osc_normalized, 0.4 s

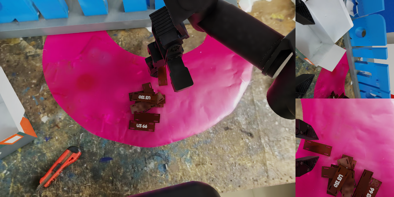R 477 -87 36, 3 3 -100, -20 98 2, 38. L 262 446 297, 75 -31 -58, -38 -93 1, 103. Camera 148 -23 850, 29 -1 -96, -14 -99 -4

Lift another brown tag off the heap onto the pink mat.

[0.003, 0.000, 0.061, 0.035, -0.050, 0.464, 0.23, 0.000, 0.000, 0.000, 0.000, 0.000, 0.000, -1.00]
